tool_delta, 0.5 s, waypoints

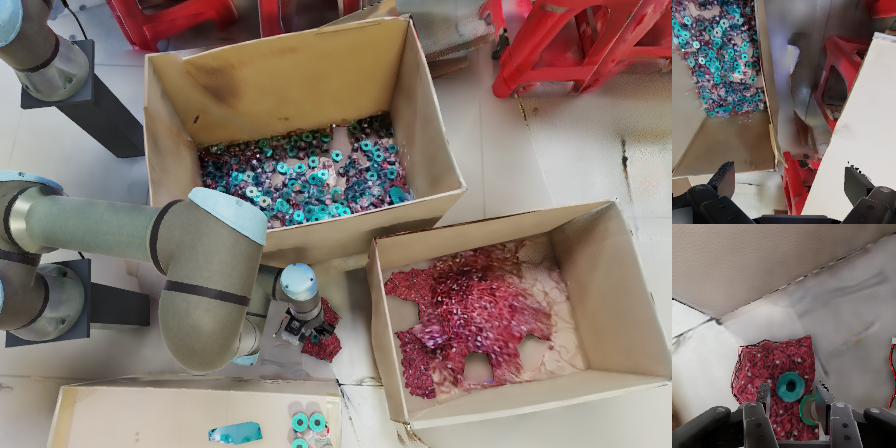R -61 1234 14, 6 94 -34, -88 21 42, 41. L -280 479 695, 48 87 4, -9 0 100, 88. Camera 1304, 0 97 25, 100 0 0

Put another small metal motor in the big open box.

R500499537500500500499
